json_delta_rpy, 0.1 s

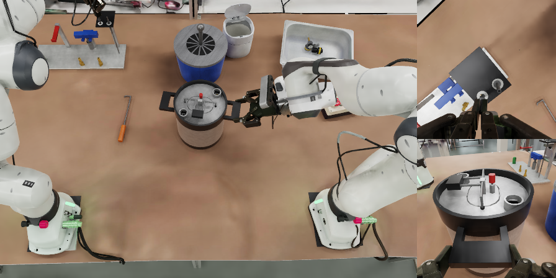R 321 -153 190, 14 84 -53, 99 -16 0, 77. L 719 380 275, -1 0 -100, -64 -77 0, 6. Camera -288 -23 1250, 42 -2 -91, -2 -100 2

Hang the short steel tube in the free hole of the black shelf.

{"right": {"grip": 0.43}, "left": {"position": {"x": -0.1, "y": 0.0, "z": -6.8}, "grip": 0.00}}
